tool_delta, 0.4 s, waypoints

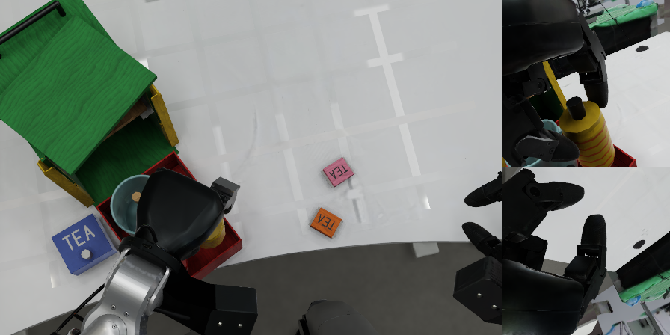R 257 772 132, -57 74 35, 13 -34 93, 19, tips -8 73 128, -5 100 127, -47 46 60. L -52 786 121, 9 99 9, -62 12 -78, 43, tips 0 -58 129, -1 -110 136, -43 -44 60. Camera 951, 0 97 24, 100 0 0

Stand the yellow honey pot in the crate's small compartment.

R499500500500499500507t500500500i500500500m500500500 L499506533500500500457
